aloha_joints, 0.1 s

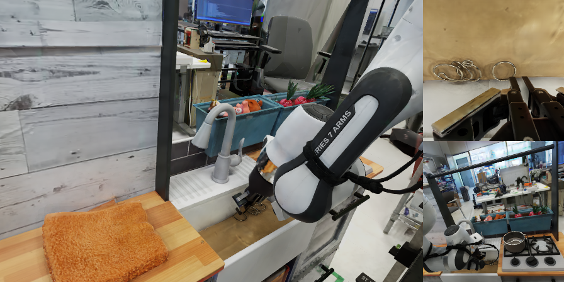R joints -8 82 1 -82 -11 186 1, 683 -50 56, 36 0 -93, -3 100 -1, 11. Camera 314 394 519, 69 -57 -44, -58 -80 13
[-0.139, 1.439, 0.024, -1.424, -0.192, 3.247, 0.018, 0.12]

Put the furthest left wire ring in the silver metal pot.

[-0.127, 1.489, 0.016, -1.344, -0.181, 3.212, 0.024, 0.13]
